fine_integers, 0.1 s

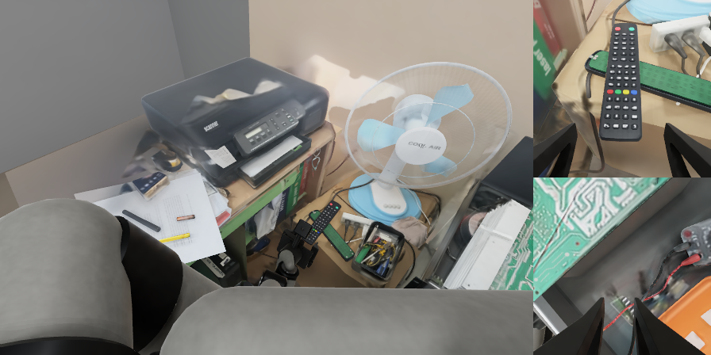R 130 -565 148, 50 4 -87, 10 -100 0, 24. L 493 -79 -140, 73 -54 -43, -60 -80 0, 70. Base. Camera 58 59 617, 68 -1 -73, 1 -100 2
12982,-56452,14810,-30100,-1451,-8088,2364,49320,-7945,-13983,22877,-7585,14425,6967,0,0,0

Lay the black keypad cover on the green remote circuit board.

done
